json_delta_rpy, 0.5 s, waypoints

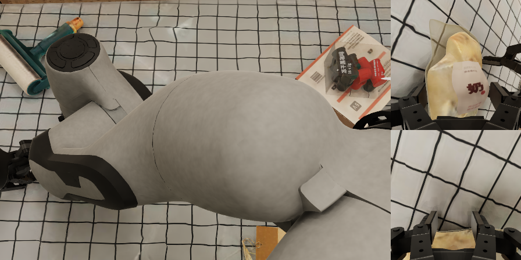R 465 221 24, -4 8 -100, -93 -37 1, 40. L 428 308 45, 32 -63 -71, 33 -63 70, 70. Camera 184 37 786, 39 0 -92, 1 -100 0

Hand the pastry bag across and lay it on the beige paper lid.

{"right": {"position": {"x": 1.0, "y": 1.0, "z": -0.5}, "rotation": {"roll": -0.7, "pitch": -0.2, "yaw": 0.0}}, "left": {"position": {"x": 10.9, "y": -19.6, "z": 1.6}, "rotation": {"roll": -1.5, "pitch": -0.6, "yaw": 0.1}}}
